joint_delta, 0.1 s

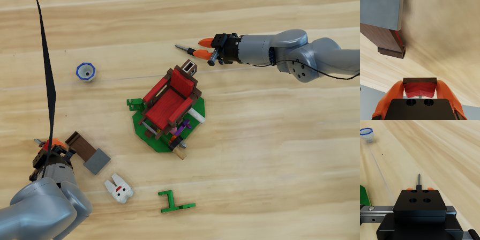R joints 19 137 -80 -15 31 -26, 548 -80 37, 42 70 -58, 86 -51 0, 26. L joints -53 111 -47 24 46 75, 310 286 52, 59 40 -70, -72 66 -22, 43. Camera 138 1 756, 30 -2 -95, -8 -100 0

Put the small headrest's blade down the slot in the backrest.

R500500500500500500501 L501474501487487473486
